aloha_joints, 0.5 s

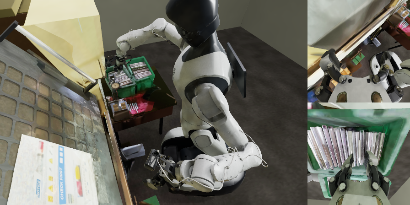R joints -160 38 137 -59 10 -26 43, 542 -438 151, 29 17 -94, 50 -86 0, 33. L joints 123 -65 -163 -128 -2 -40 -80, 250 453 332, 74 -30 -60, -36 -93 2, 120. Camera 236 759 1080, 0 -68 -74, -100 0 0
[2.155, -1.134, -2.842, -2.243, -0.027, -0.701, -1.394, 1.00, -2.794, 0.667, 2.391, -1.036, 0.183, -0.460, 0.752, 0.28]

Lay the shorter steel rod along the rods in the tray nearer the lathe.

[2.155, -1.134, -2.842, -2.243, -0.027, -0.701, -1.394, 1.00, -2.696, 0.640, 2.350, -1.091, 0.202, -0.461, 0.797, 0.57]
